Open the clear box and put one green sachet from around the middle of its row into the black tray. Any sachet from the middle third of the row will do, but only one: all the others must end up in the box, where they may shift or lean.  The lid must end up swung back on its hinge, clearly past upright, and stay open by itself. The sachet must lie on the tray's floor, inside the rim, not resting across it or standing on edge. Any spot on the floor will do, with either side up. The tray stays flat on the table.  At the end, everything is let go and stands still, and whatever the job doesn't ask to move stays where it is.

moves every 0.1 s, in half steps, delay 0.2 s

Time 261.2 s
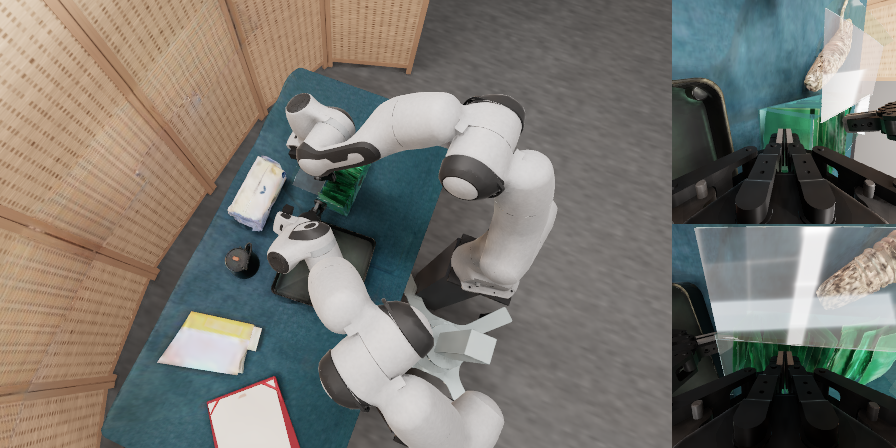C573 R497794375525595481539508592001e570670337 L490804356532565569527424559001e518687243

R503504497
hold
hold
hold
R496500501
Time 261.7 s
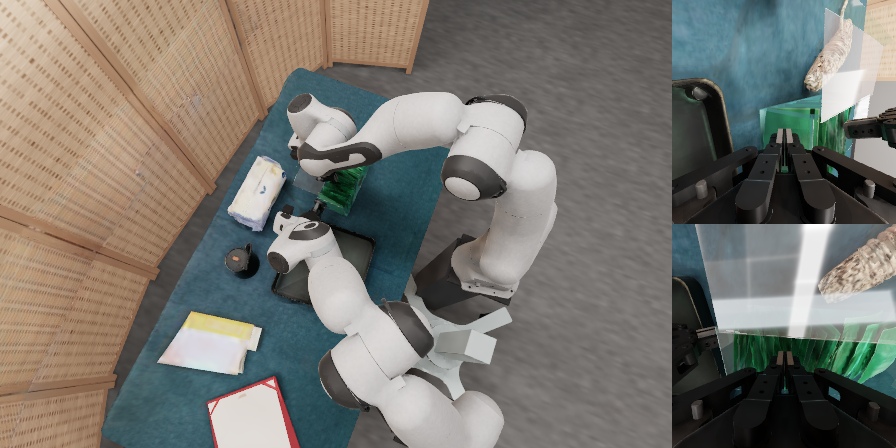C573 R499794374525595480539509592001e570669336 L490804356532565569527424559001e518687243

R496500501
R496500501
R496500501
R496500501
R496500501
R497500503
R497500503
R497500503
hold
R498502502494502501514
R502502502487502505510
R507504503481502508507
R509504504477502509500
R511506502477502507500
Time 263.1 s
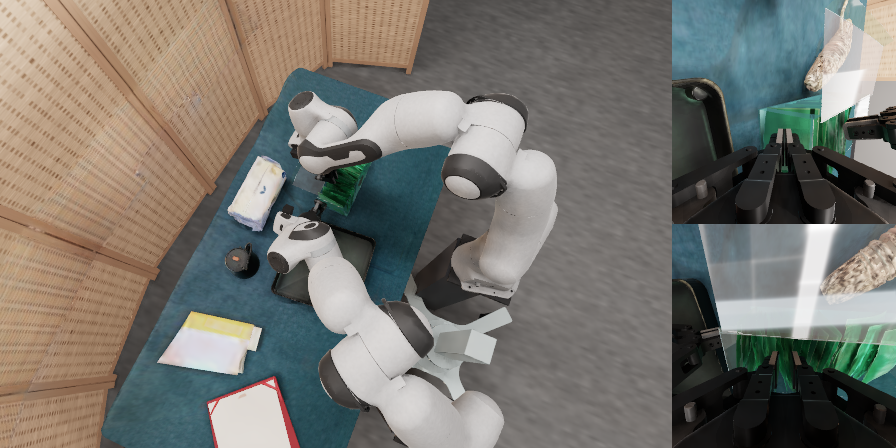C573 R498794374523595477540513591012e571669337 L490804356532565569527424559001e518687243

R510506500475500507500
R505508497482500504500
R502508498488498503500
R497508497494498499500
R497506495
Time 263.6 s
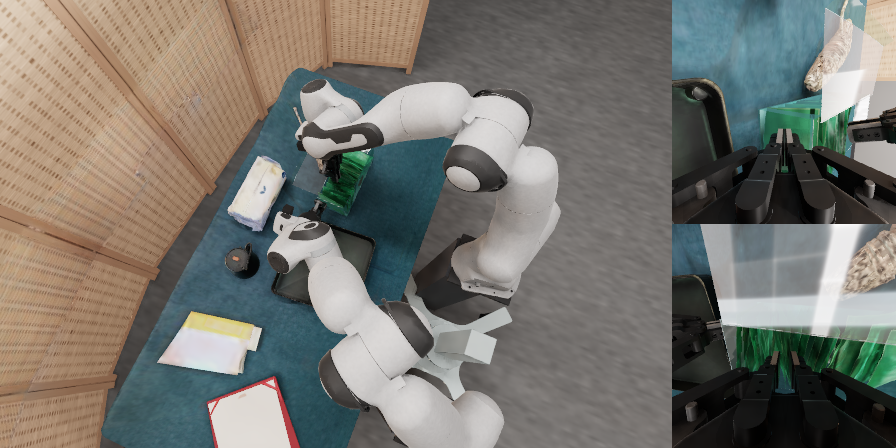C573 R500794375517592465541526588011e573670340 L490804356532565569527424559001e518687243

R497506495
R497506497
R498506498
R498506500
hold
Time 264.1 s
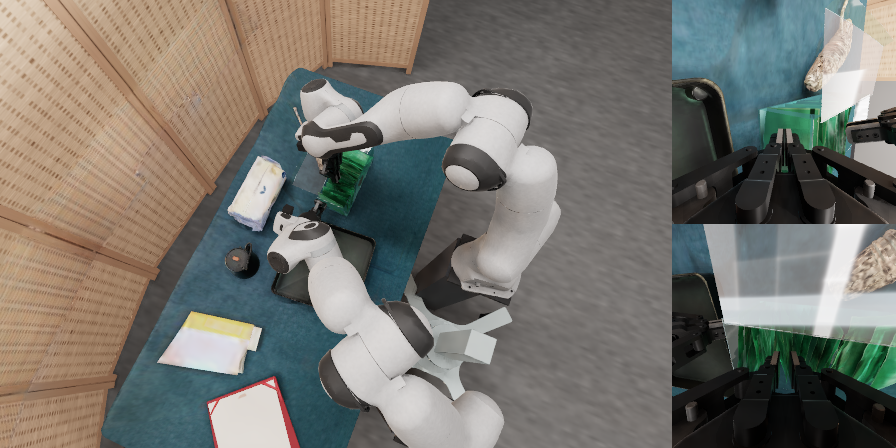C573 R500794374517592463540528587011e572670341 L490804356532565569527424559001e518687243

hold
hold
hold
hold
R501498506
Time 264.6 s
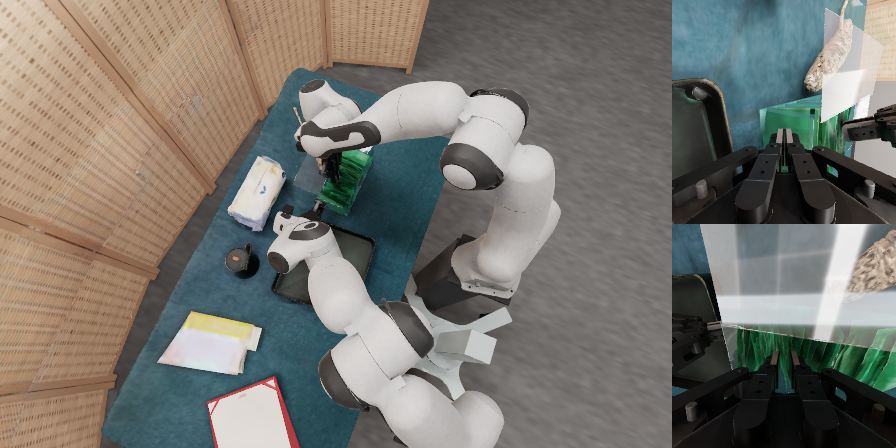C573 R500795374517591463540528587011e572671341 L490804356532565569527424559001e518687243

R500498510
R500500510
R500504510
R502508508
R503512505
R503512505
R503512505
R501510506
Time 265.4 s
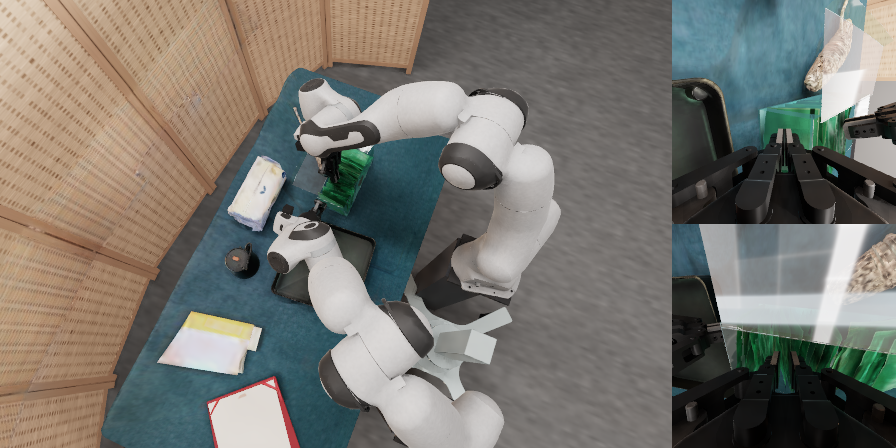C573 R499795375518591463540528587011e571671342 L490804356532565569527424559001e518687243

R501508506
R500506508
R500504508
R500504508
R500504508
R499504506
R499504504
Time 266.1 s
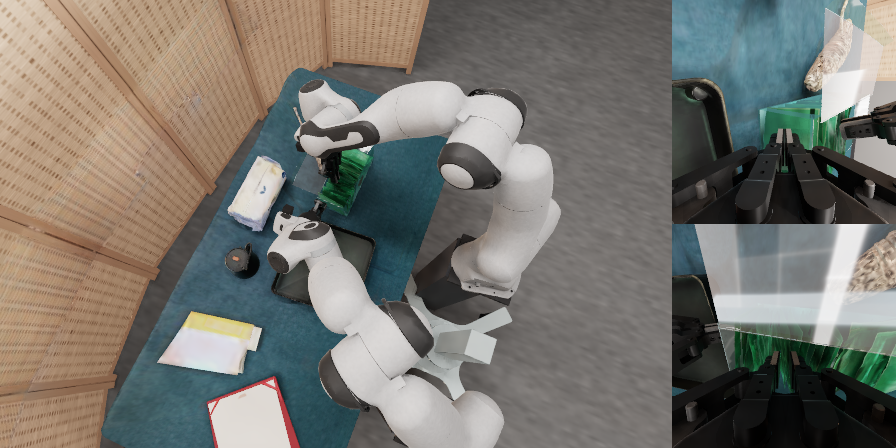C573 R500796375518591462540528587011e571672342 L490804356532565569527424559001e518687243

R499504504
R498504502
hold
hold
hold
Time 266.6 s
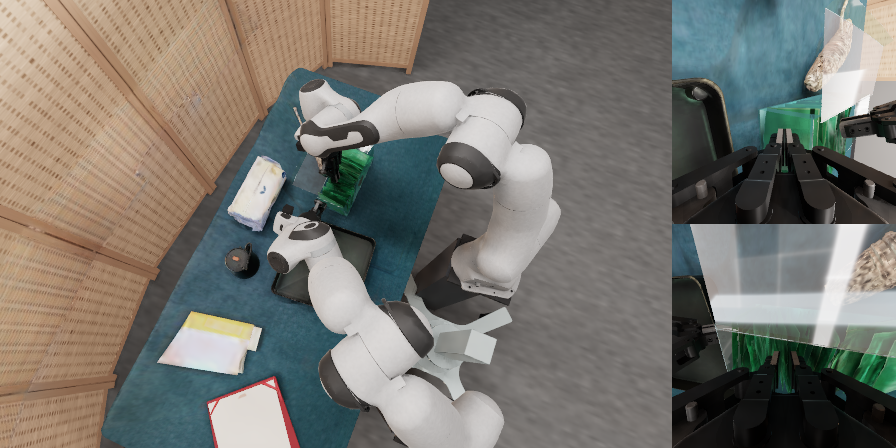C573 R500796375518591462540528587011e571672342 L490804356532565569527424559001e518687243

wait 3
R502502498
R499502496
R499502494
R498502492
R498502490
R498502490
R498500490
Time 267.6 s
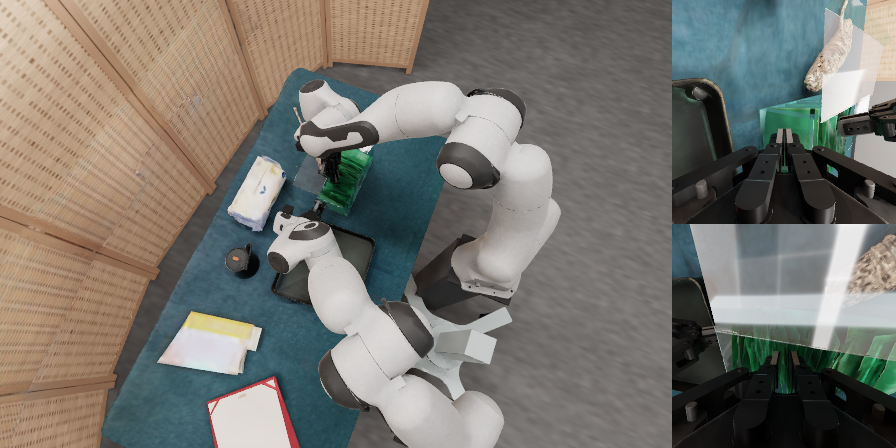C573 R499797375517591463540528587011e571672342 L490804356532565569527424559001e518687243

R498500490
R498500490
R498500492
R500500492
R500500492
R500500492
R500500492
R501500494
R501500494
R501500496
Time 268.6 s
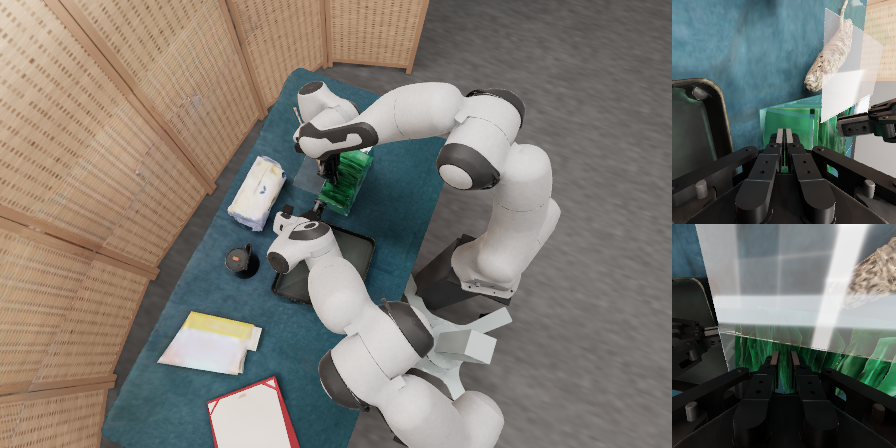C573 R498797374518591463539528588011e570672342 L490804356532565569527424559001e518687243

R501500496
hold
hold
hold
hold
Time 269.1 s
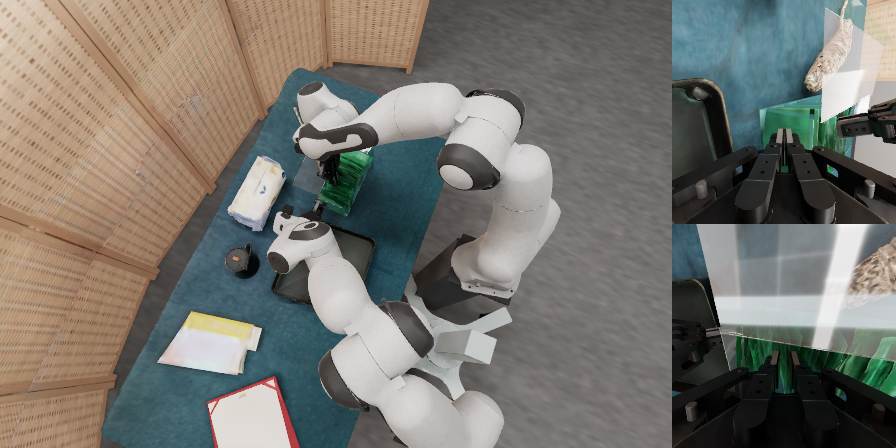C573 R498797374517591463540528587011e570672342 L490804356532565569527424559001e518687243

hold
hold
hold
R502500500500500500495
R502500500500500500495
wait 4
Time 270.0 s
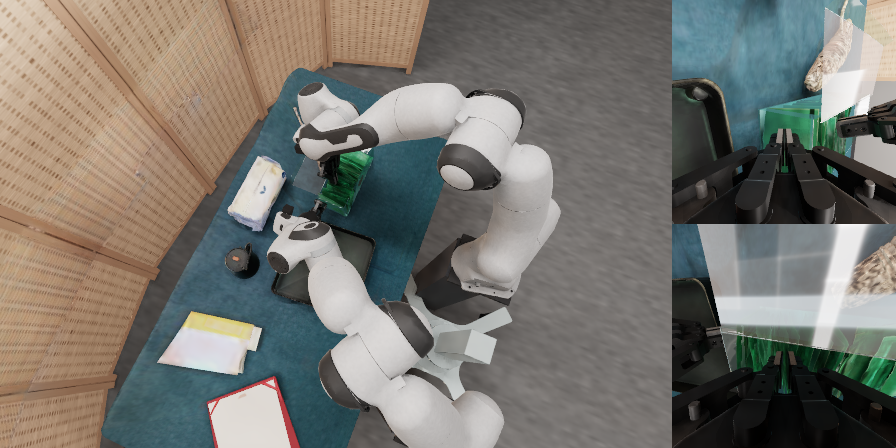C573 R498797374517591463540528587006e571672342 L490804356532565569527424559001e518686243

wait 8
L496496493
L495490485
L498472480
L499454478
L507436476498498500499
L517424474497496503499
L528432478490490508499
L540444485483486516499
L550464493475480526499
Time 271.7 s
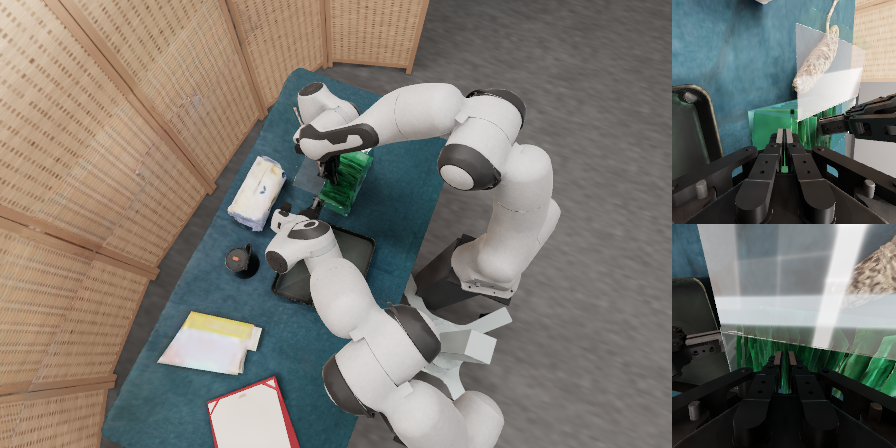C573 R498797374517591463540528587006e571672342 L489796356530564570529423557001e521682241

L557478498470478533499
L557484500469476535499
L549486500469476537499
L539486502473474537499
L533486503477474536499
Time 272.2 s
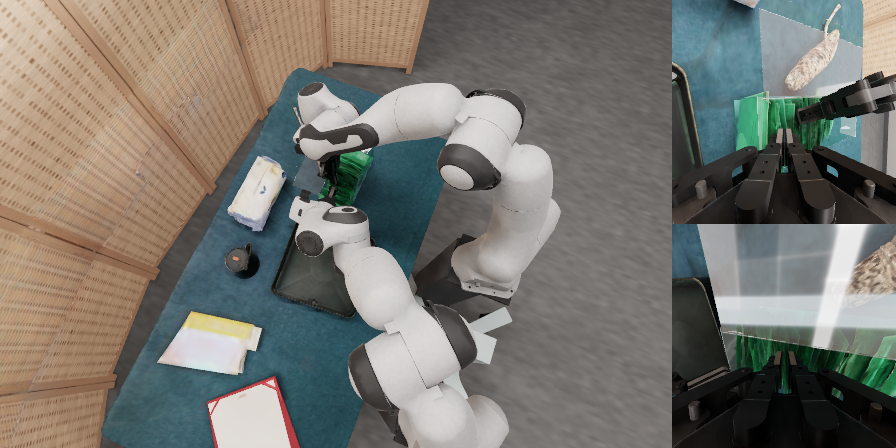C573 R498797374517591463540528587006e571672342 L498790359512577563534437570001e534676242

L533490509482478530499
L532494516485480526499
L527500521489484517499
L520508524494488511499
L512518526497490507499
